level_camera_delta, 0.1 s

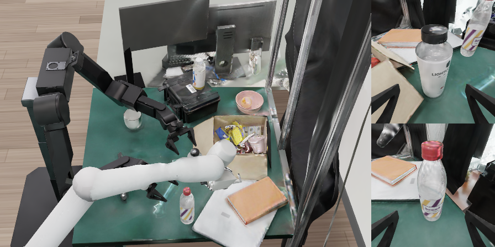R -65 1611 1149, 82 35 -45, -48 0 -88, 94. L 3 1633 1410, 52 34 -79, -84 0 -55, 93. Camera 1769, 0 72 69, 100 0 0

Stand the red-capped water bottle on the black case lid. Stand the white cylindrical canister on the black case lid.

R502500499500501500501 L500500500500500500502
